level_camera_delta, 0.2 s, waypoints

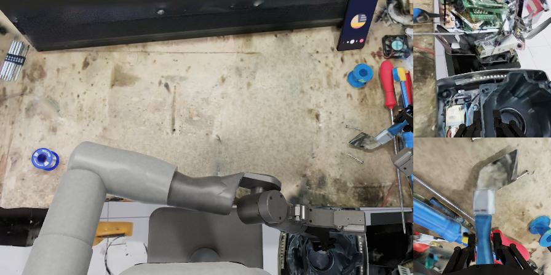R 464 793 222, -8 97 22, -75 -20 63, 24. L 291 821 -33, 75 62 -23, -14 -18 -97, 16. Camera 866, 0 97 23, 100 0 0

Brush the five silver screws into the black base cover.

R494508481498501501476 L500500500500500500484
